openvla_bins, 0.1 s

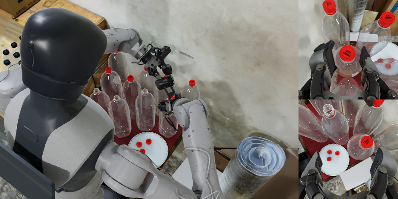R 73 6 1201, -31 -17 94, 91 -35 24, 94. L 80 -106 1320, 73 67 14, -55 69 -47, 43. Camera 1356, 0 -57 -82

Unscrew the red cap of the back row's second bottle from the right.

131 119 132 130 124 124 201 128 128 128 128 128 128 92
